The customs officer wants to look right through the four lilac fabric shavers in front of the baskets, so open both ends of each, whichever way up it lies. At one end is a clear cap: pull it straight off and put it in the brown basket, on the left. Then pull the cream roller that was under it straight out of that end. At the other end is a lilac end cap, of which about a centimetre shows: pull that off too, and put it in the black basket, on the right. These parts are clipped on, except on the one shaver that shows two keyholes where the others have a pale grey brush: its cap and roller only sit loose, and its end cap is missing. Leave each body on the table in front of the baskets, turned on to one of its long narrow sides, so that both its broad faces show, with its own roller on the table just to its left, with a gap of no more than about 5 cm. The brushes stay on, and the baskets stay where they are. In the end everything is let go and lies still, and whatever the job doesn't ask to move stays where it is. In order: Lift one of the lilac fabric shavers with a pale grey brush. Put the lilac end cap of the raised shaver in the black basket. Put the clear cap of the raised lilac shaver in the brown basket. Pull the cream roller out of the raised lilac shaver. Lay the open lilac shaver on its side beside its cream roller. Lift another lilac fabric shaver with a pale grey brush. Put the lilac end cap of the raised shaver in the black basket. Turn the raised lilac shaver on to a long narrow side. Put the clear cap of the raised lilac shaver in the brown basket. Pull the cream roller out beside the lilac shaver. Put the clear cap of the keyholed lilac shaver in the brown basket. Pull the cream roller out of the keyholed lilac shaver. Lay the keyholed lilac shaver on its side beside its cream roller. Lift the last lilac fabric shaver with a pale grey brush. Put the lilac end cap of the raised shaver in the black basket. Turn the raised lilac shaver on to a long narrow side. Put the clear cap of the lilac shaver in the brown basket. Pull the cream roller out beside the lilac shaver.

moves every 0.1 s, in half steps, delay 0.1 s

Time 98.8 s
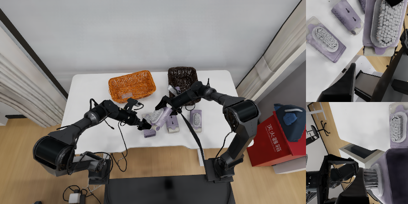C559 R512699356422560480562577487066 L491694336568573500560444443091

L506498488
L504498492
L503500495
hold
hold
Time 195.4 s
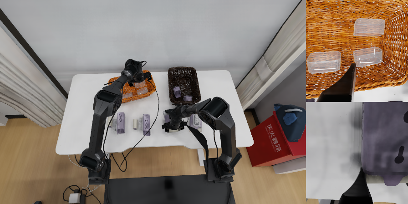C559 R536748350500600498599500516062 L484718416510596524595483527091

R502504496500500500460
R502504496500500500460
R504502486
R506500475
R504500479
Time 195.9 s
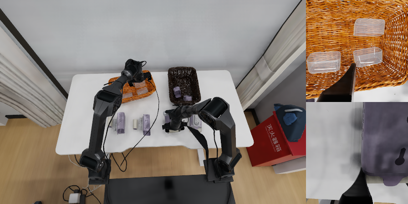C559 R537749348500600498599500516062 L484718416510596524595483527091

R501494482
R499492486
R499492483
R497492490
R495492491
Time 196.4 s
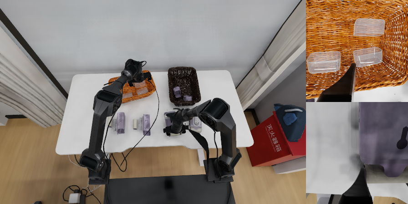C559 R538749344501600498599499516062 L484718416510596524595483527091

R494490489
R494490487
R496490488
R495490497
R492490503
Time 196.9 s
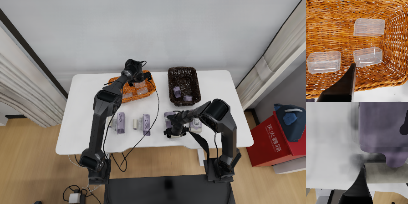C559 R538749341502600497599499516062 L484718416510596524595483527091

R492490506
R492490506
R492490506
R494492505
R494496502
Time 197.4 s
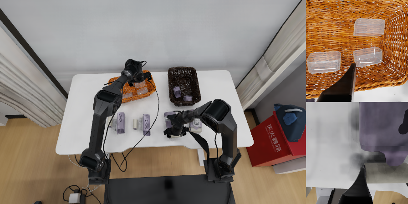C559 R538749341501600498599500516062 L484718416510596524595483527091

R496498501
hold
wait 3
R498472501 L494496477
R498446501 L489494450501502504500
R497436502500494500490 L484492431502504506500
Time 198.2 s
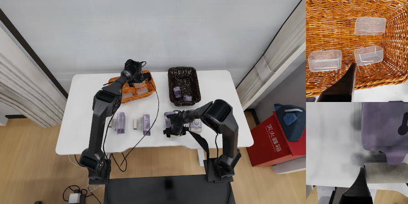C559 R537746341499600499599501516062 L483717413510597524595484526091

R497440502499488498490 L483490424503504508500
R495446504499484498490 L483492424504504505500
R492464506499476498490 L481494424504504505500
R489482509500470500490 L479496422503504508500
R486492508500466500490 L480498419503504508500
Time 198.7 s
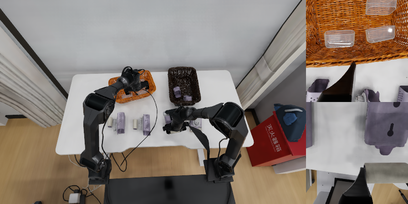C559 R535735344498600500596501527062 L479715395506597526597488522091

R485494510500466500490 L480502419503502508500
R485496510500466500490 L480506419503502508500
R487500510498466501490 L480508419502502506500
R489502509497466500490 L481512421502504506500
R486502508497466500490 L481516421502504506500
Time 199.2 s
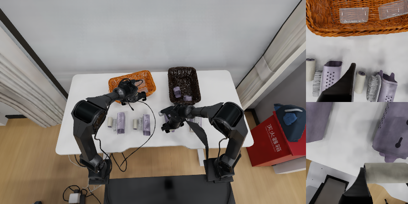C559 R530733347496600502587502549062 L474715377501596527598493519091

R486502508497468500490 L481518421503504508500
R486502508498468501490 L479522422503502508500
R486502508498468501490 L479526422503502508500
R487502510498468501490 L479528422502502506500
R486500511498466501490 L479528422502502506500
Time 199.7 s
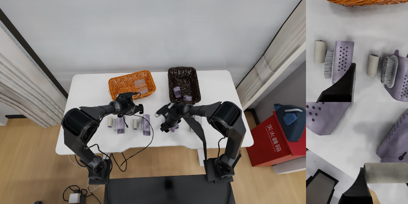C559 R526732349494600502573503569062 L470719360497596529599498515091

R484500512498464501490 L479530422502502506500
R487502510497470500490 L483524440502502506500
R486502511497468500490 L486522450
R484502515498462501490 L487520454501500504500
R481500518498456501490 L491514469
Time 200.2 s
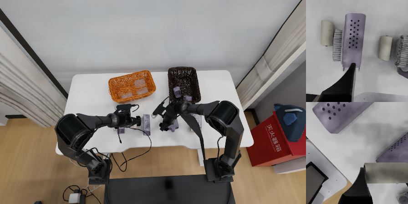C559 R522731352492600502553503585062 L467723347495595531599501513091

R479500519500454503490 L493508485
R480500516498452501490 L496504495
R480500516498452501490 L496504498
R480502516498452501490 L496504498
R478504517500454503490 L496502498
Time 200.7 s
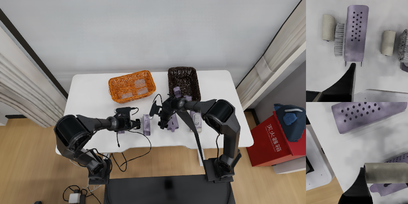C559 R516730356490599501521502598062 L466724345494595532599502513091

R480522516500456503490 L496502498
R480538516497456502490 L496502498
R487564510497470502490
R495580507497482502490
R498564504498494501490
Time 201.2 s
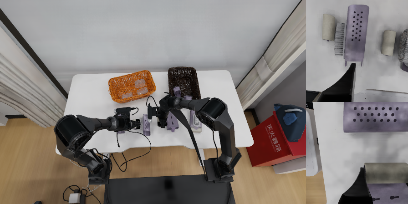C559 R512738358489599497494502600062 L466724345494595531599502513091

R500560503
R503560498
R503558498
R505552496
R505534496
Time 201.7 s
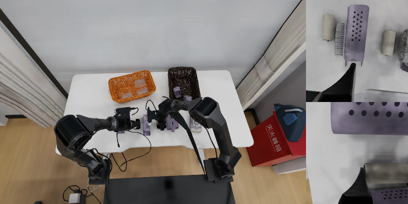C559 R512747359488599498493502600062 L466724345494595531599502513091

R505520496
R505512496497502500520
R506512495497502500520
R506512498497502500516
R506512495
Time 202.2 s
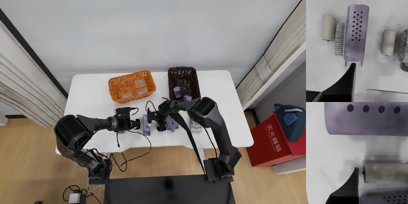C559 R512750359488599498493502600080 L466724345494595531599502513091

R506510495
R506506498
hold
R506474501
R507448499
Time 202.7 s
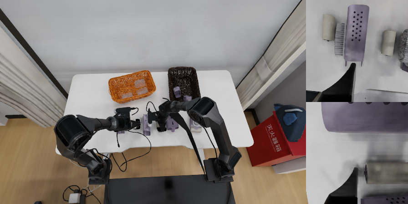C559 R512751359488599496493503600080 L466724345494595531599502513091

R522426495 L521502501500500500509
R534416491 L540502502500500500509
R541422488 L552498505502500499505
R554438481 L567494508
R567448475 L577494508
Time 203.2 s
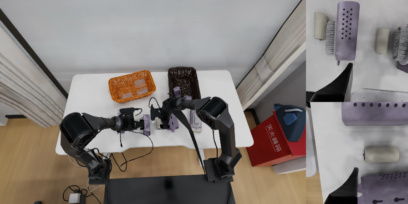C559 R517737358487599497495502600080 L472725345495595531599502511099

R577456472 L587494507
R555470479 L562494504
R555470482 L561494503
R560466483 L568494502
R572460479 L585494504
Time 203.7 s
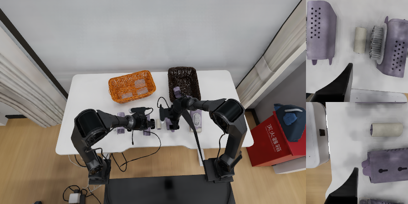C559 R531729354488599498494502600080 L488725346494595532599502511099

R553470483 L564492503
R556472487 L562494502
R564470488 L570494501
R577464488 L585494501
R555474489 L564492500
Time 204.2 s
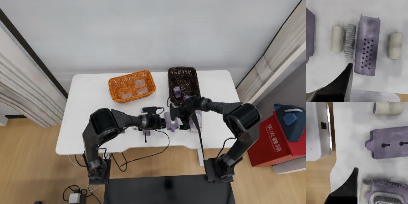C559 R543724352487599498494501600080 L501726347494595532599502511099

R556476499 L562492502
R565476508 L570494501
R577472513 L585494501
R556480507 L563492499
R546484510 L556492499
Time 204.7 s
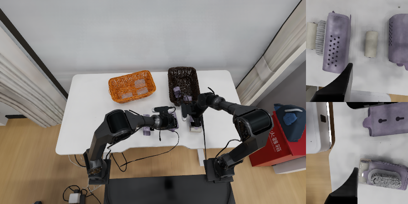C559 R557719354487599498494501600080 L518726347494595532599502513099

R541486516 L551492500
R540486519 L553492499
R533486522 L547492498
R525488519 L539490497
R520490515 L532490498
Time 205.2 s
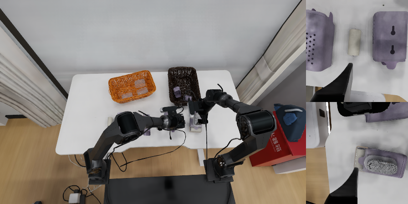C559 R565718357487599498494502600080 L526727348494595532599502513099

R517492512 L526490497
R513494510 L523490497
R511494511 L522490495
R511494511 L522490495
R511492511 L523490497
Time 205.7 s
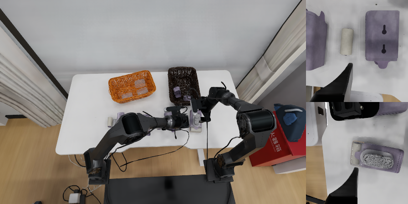C559 R568717360487599498494502600080 L531727348493595532599503513099

R509494508 L519490498
R504494505 L512490496
R501496502 L506490495
R498494501 L505490496
R498494501 L505490496
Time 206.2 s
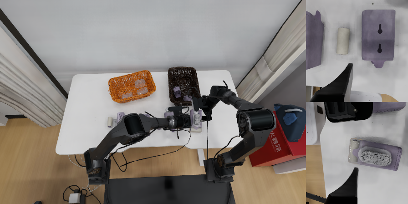C559 R570717361487599498494502600080 L533727348493595532599503513099

R498496501 L505490496
R499496498 L506492498
L504494499
L502496499
hold
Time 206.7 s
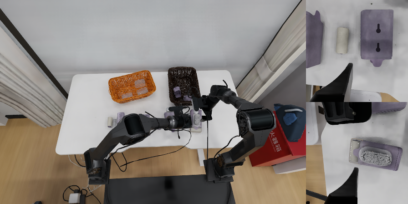C559 R570716361487599496493503600080 L533726348493595532599503513099

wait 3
L501520507
L501542514
L502560522
L501572527
L499570531
L499564531
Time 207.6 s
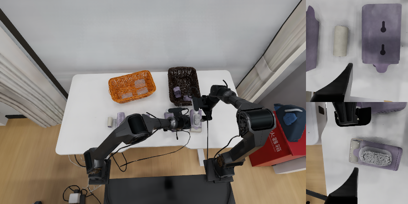C559 R570716361487599496493503600080 L533736350492595530599504513099

L498558530
L498554527
L499538521
L501520517
L503508513503498498460
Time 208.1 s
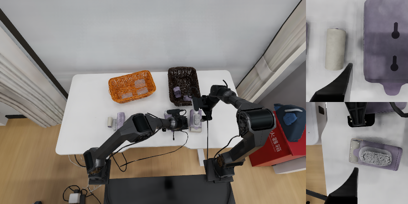C559 R570716361487599496493503600080 L532744353491595530599505513099

L503504510503498498460
L503504510503500498460
L503504510503500498460
L502504509502500499460
L501504507502500499460
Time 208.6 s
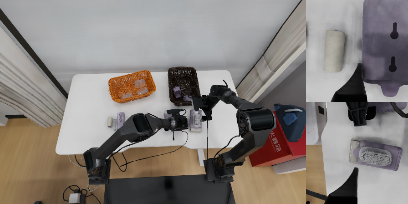C559 R570716361487599496493503600080 L532745353492595531599504513072

R490498503498510504482 L501476504
R479496506496520508482 L500450503
R468494508493534513491 L493428491489504496490
R458494508490540516500 L488412481479508493490
R454496506487544516500 L476432466467512488490
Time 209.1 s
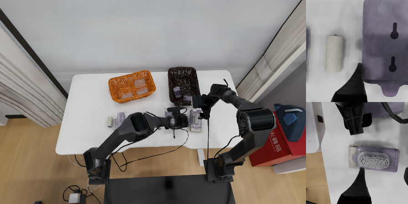C559 R567715363482598497506504600063 L533739354495595530599501512072

R452496507485544517500 L465458456459516487490
R451494506484546515500 L464472452460518481490
R452494507484544515500 L474470454461520473490
R451494506482544516500 L486458460467518462490
R452494507482544516500 L491450466472516458490
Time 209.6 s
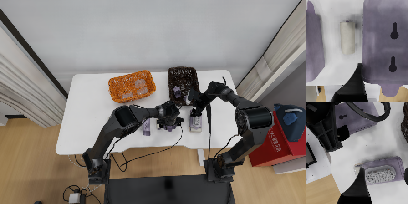C559 R557712365469595497538515591063 L525729347511599502599489503072

R451492506480544516500 L493442475480512452490
R452490507480544516500 L493436485488510449490
R451490506478542517500 L489430499498504448490
R451488506478542517500 L487426510505498448490
R449488507476540519500 L477426526514492450490
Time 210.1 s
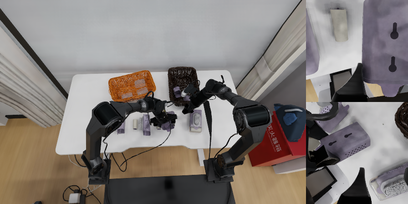C559 R548710367457590497562532572063 L522719346542590493591458501072

R451486508475540517500 L469426535521488453490
R452486507475540517500 L458434541525484460490
R452486507474540515500 L451440544528480468490
R451484506472538517500 L456452538526482475490
R451484506472538517500 L461460531522484483490
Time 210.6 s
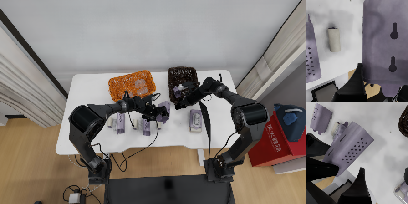C559 R540706369447585497574547549063 L514709353562577510578437503072

R452482507471536518500 L478472517514490489490
R452482507471536518500 L492482506508496494490
R452482507469536519500 L500488500
R455482505470532516500 L502490496
R467488503479524512500 L502490496
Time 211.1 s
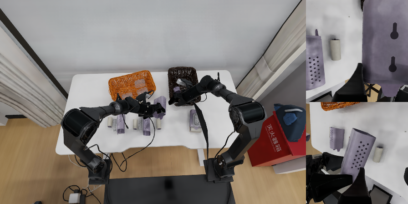C559 R530702371435576498575564515063 L510706356565573519574433502072

R474490503482518509500 L502490496
R477494503483516508500 L502492496
R477494503483514508500 L500496497
R478494502485512507500
R484498500489508506500
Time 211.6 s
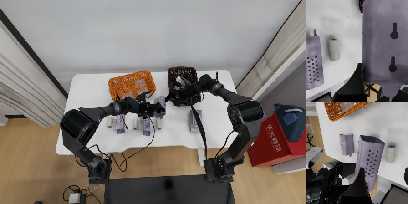C559 R526699372431573498573569500063 L510705356566572520574432501072

R484498500491508505500
R484498500489508506500
R483498501487510506500
R486500501491506505500
R492502499494504502500
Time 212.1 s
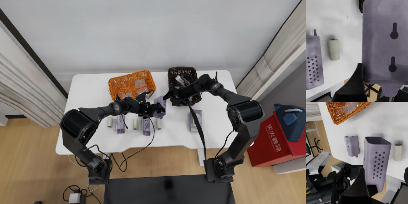C559 R523698372428569499569571489063 L510705356566572520574432501072

R494504499
R496506498
R496506498
R496506498
R497506500
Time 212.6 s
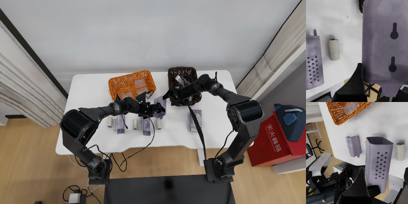C559 R523698372428569498569572488063 L510705356566572520574432501072

hold
hold
hold
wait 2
R485514504
R471528508502500503500
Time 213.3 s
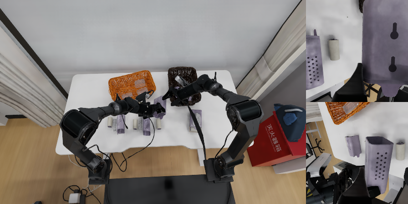C559 R522699372428569498569571488063 L510705356566572520574432501072

R473526508
R475526507
R475526504
R474526503
R481522502
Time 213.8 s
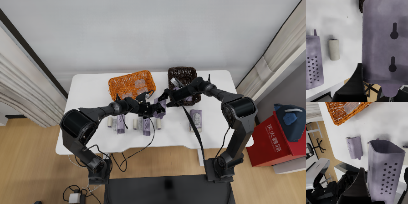C559 R516704373427568498568573488063 L510705356566572520574432501072

R487518503
R488514504
R490514503
R490514503
R488512504
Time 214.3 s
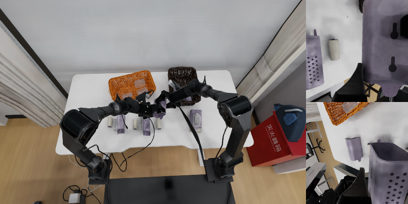C559 R513708372427568498568572487063 L510705356566572520574432501072

R488512504
R492508503
R498504504
R501502504503500500460
R501500504503500500460
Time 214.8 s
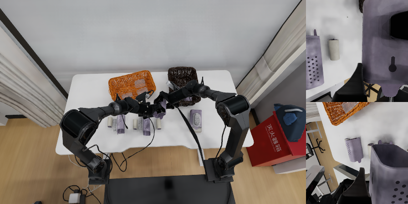C559 R511709372427568498568573487048 L510705356566572520574432501072

R502500503502500499460
R501500502502500499460
R501500502502500499460
R501500502502500499460
hold
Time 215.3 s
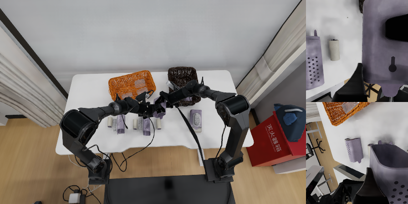C559 R511709373427568498568573488042 L510705356566572520574432501072

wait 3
L502500499500500500529
L502500499500500500529
L502500499499500498523
L502500499499500498505
R499498496
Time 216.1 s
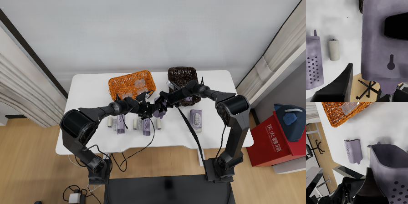C559 R512710373427569499568572488042 L510705356567572520573432502099

R499498498
R499498498
R505504493501498492490 L483486495
R511512489501496482490 L470470491
R518520484502494468490 L454456483
R524524486505492458490 L443452479
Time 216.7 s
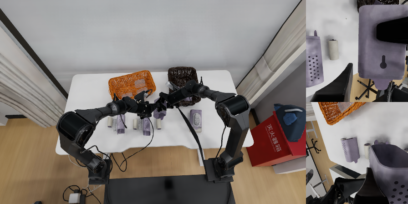C559 R512711371432573497573568489042 L508701356567571521573431501099

R527526486507494454490 L444468481
R531528488507494454490 L449484484
R531528488507494454490 L466498489
R530528489507494454490 L483502491
R530528486507494454490 L492502493
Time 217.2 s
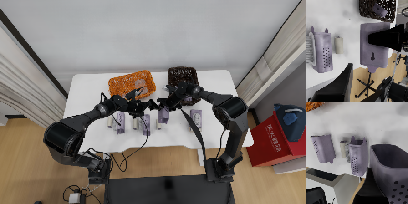C559 R518716367461592496592539498042 L498695354567571521572431502099

R529530485505494455490 L496502495
R524526489501496466490 L496502495
R521524491500496472490 L496502495
R519520492501496476490 L498502497
R518520491501496476490
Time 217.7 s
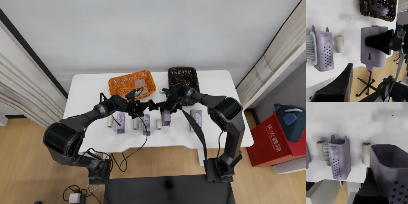C559 R522720365482598497598518502042 L498695354567571520573431501099

R517518492501496479490
R515518493501498479490
R515518493501498479490
R512514493501498482490
R509512495500498487490
